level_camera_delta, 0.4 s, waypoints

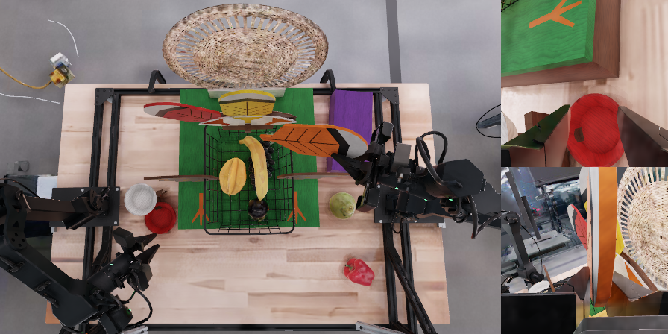R 175 554 101, -94 3 34, 34 23 91, 6. L -258 799 -97, 51 69 51, 6 56 -82, 32. Camera 920, 1 99 13, 100 -1 0

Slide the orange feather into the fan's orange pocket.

R499499503503499495494 L470569492494492507501
